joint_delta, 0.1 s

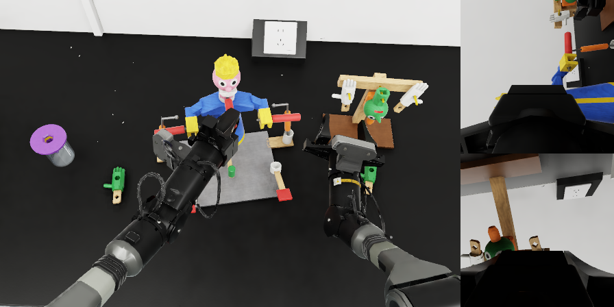R joints 11 130 -72 23 -54 -8, 590 -265 129, 98 -19 -1, 20 97 12, 70. L joints -31 121 -86 1 -28 -91, 531 -25 241, 85 -52 0, 0 1 -100, 13. Camera 135 -4 824, 49 -2 -87, -3 -100 1

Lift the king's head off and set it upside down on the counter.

R515490481529494595502 L484477543466476524487
